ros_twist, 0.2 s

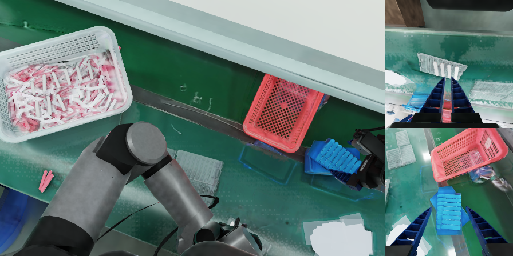R 480 -226 96, 16 57 -81, 96 -27 0, 85. L 215 -46 39, 27 -9 -96, -5 99 -11, 13. Camera 109 32 1129, 28 11 -95, 36 -93 0

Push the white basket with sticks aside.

right_twist: {linear: {x: 0.000, y: 0.000, z: 0.000}, angular: {x: 0.00, y: 0.00, z: 0.00}}
right_gripper: {position: 0.086}
left_twist: {linear: {x: 0.190, y: 0.027, z: 0.023}, angular: {x: -0.28, y: 0.07, z: 1.28}}
left_gripper: {position: 0.014}
